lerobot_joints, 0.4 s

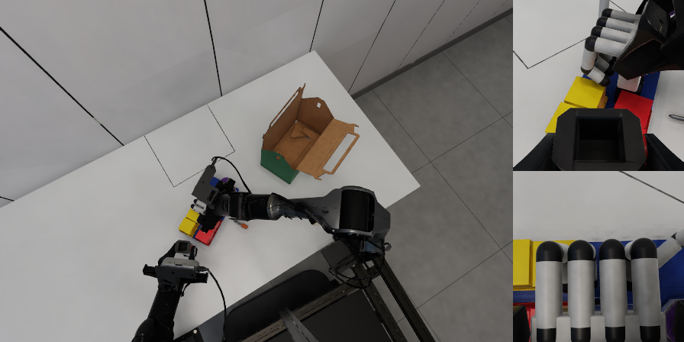R joints 52 110 -75 -14 32 29, 321 39 129, 41 29 -86, 53 -85 -3, 81. L joints -20 56 -12 62 -16 -51, 233 157 167, 68 -53 -51, -61 -79 1, 45. Camera 79 19 1038, 27 -16 -95, -51 -86 0
{"right_j1.pos": 51.9, "right_j2.pos": 109.8, "right_j3.pos": -75.4, "right_j4.pos": -13.8, "right_j5.pos": 32.5, "right_j6.pos": 28.7, "right_grip.pos": 82, "left_j1.pos": -19.6, "left_j2.pos": 56.0, "left_j3.pos": -12.4, "left_j4.pos": 61.9, "left_j5.pos": -16.3, "left_j6.pos": -51.4, "left_grip.pos": 45}

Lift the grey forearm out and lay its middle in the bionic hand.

{"right_j1.pos": 52.1, "right_j2.pos": 98.6, "right_j3.pos": -67.8, "right_j4.pos": -10.4, "right_j5.pos": 34.7, "right_j6.pos": 27.0, "right_grip.pos": 74, "left_j1.pos": -19.6, "left_j2.pos": 56.0, "left_j3.pos": -12.4, "left_j4.pos": 61.9, "left_j5.pos": -16.3, "left_j6.pos": -51.4, "left_grip.pos": 0}
